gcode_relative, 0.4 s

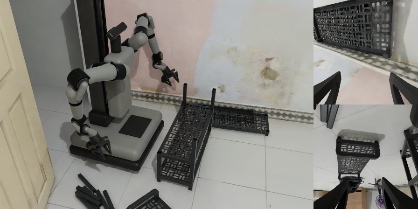R 70 -374 268, 58 -11 -80, 26 96 6, 45. L 202 459 284, 58 3 -81, -81 -3 -58, 66. Camera 732 -1462 1451, -27 78 -56, 94 33 0

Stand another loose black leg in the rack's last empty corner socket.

T1 G91 G1 X-95.8 Y-12.4 Z-33.1 A1.1 B8.4 C-6.3 S45.1
T2 G91 G1 X0.0 Y0.0 Z0.0 A0.0 B0.0 C0.0 S65.8
